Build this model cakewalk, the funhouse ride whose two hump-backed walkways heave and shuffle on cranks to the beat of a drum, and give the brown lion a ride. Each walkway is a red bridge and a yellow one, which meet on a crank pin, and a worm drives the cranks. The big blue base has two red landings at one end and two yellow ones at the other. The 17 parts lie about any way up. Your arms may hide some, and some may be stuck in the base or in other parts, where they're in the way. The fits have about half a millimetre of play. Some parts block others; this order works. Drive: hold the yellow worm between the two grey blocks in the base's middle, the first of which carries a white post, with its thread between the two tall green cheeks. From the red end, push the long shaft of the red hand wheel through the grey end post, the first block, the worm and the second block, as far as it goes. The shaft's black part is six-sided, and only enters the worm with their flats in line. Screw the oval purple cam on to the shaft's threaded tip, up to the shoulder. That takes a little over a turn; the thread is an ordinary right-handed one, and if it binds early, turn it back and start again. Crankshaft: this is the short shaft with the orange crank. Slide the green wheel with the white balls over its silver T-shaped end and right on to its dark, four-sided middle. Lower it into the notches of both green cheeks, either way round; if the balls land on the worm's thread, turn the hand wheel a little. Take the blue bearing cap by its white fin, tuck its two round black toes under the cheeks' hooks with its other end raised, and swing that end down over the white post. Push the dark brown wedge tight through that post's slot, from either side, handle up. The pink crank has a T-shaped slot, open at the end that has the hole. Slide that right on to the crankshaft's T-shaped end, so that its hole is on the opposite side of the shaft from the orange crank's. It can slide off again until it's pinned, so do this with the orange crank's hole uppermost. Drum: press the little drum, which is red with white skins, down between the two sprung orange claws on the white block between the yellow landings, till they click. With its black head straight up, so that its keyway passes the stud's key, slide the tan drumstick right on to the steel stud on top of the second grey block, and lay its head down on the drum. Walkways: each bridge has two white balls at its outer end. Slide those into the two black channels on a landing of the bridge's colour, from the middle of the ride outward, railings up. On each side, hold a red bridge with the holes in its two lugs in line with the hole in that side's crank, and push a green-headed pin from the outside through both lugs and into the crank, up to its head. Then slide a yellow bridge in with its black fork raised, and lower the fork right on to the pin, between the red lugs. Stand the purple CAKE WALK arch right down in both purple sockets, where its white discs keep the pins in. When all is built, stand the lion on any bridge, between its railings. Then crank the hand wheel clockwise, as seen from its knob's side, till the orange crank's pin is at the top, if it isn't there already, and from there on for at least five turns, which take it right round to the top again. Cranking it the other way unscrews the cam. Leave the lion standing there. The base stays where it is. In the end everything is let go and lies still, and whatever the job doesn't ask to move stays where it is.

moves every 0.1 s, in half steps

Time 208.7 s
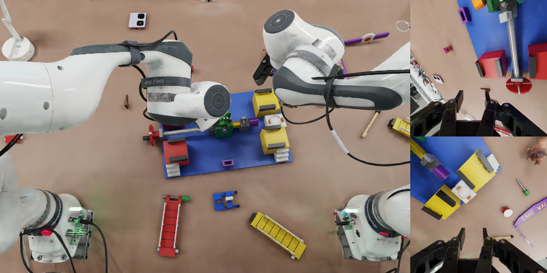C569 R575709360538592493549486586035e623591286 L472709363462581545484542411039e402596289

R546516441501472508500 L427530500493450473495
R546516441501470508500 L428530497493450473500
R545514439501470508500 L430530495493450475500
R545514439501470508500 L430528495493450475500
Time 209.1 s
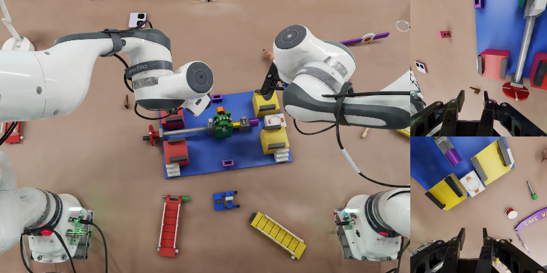C569 R579712352536593495536490593035e627590277 L464713367463587533512540409037e399595291

R547514438501472508500 L432528495493450475500
R548516440502472510500 L434528494495448474500
R526520432502472510500 L437526491496450478500
R506522422502470510500 L441524491496454480500
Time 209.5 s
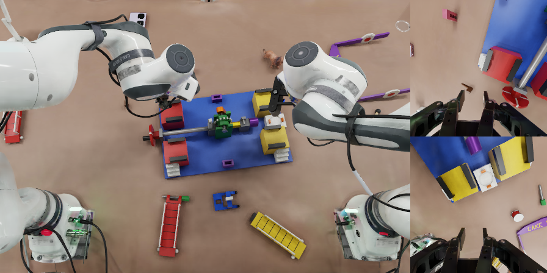C569 R582714344534594498523494597035e630589269 L456718370466591523539536415037e396594292

R492522424502474510500 L450518485497462482500
R473520430503480507500 L456516484497466484500
R460520436503484507500 L458516483497466484500
R446520439503488506500 L458516483497466484500
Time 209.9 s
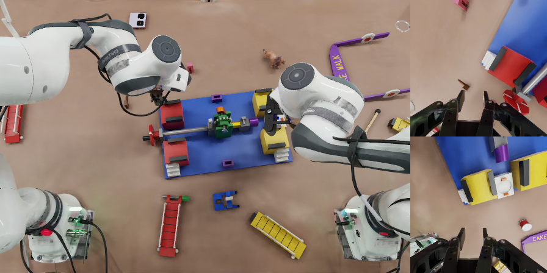C569 R576716333532595500512497599035e632590265 L450721372469594517555532423037e394594293

R459518455505492505500 L466512482496474489500
R455520456505494503500 L464512482496472489500
R447524455503496504500 L466512482495470487500
R433528447501496504500 L462514483497468486500
